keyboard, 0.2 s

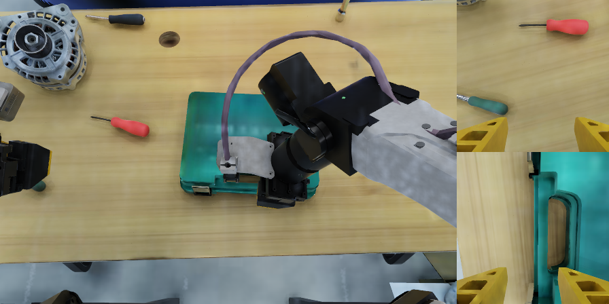R 50 486 155, -33 94 0, 5 2 100, 37. L -302 407 174, 12 87 47, 98 -1 -22, 50. Camera 578, -1 92 40, 100 1 0

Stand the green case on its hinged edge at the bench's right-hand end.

R> f2 L> d2 f1 x1
